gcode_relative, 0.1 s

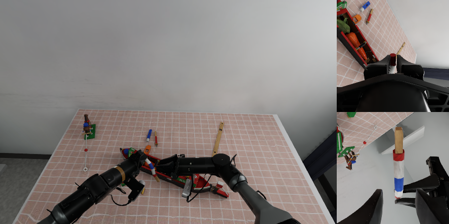R 290 3 259, 12 95 -29, -83 26 49, 35. L 311 74 275, 74 -42 -52, 27 -52 81, 11. Camera -43 -37 890, 70 2 -71, 3 -100 0

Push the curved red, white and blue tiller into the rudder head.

T1 G91 G1 X0.9 Y6.8 Z-1.5 A-0.9 B-0.5 C-0.1 S28.5
T2 G91 G1 X0.0 Y0.0 Z0.0 A0.0 B0.0 C0.0 S0.0
